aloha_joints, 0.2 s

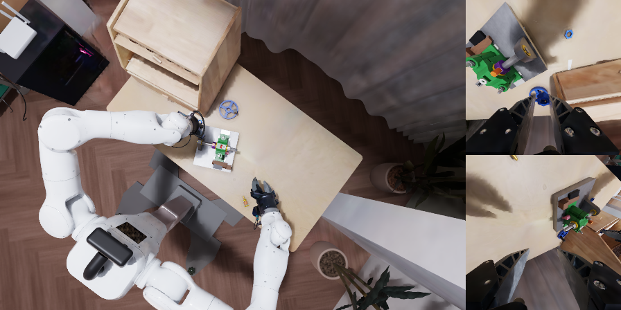R joints 51 -16 -83 -102 -60 -20 -15, 451 -280 165, 51 53 -68, -18 84 52, 52. L joints -28 -65 44 -96 17 -23 -42, 503 90 182, 34 -4 -94, 13 99 0, 21. Camera 429 -148 1280, 4 3 -100, 58 -81 0
[-0.493, -1.130, 0.772, -1.673, 0.303, -0.406, -0.728, 0.25, 0.898, -0.279, -1.448, -1.775, -1.046, -0.354, -0.261, 0.60]

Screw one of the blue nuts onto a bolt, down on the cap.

[-0.449, -1.218, 0.742, -1.615, 0.289, -0.398, -0.728, 0.00, 0.898, -0.279, -1.448, -1.775, -1.046, -0.354, -0.261, 0.59]
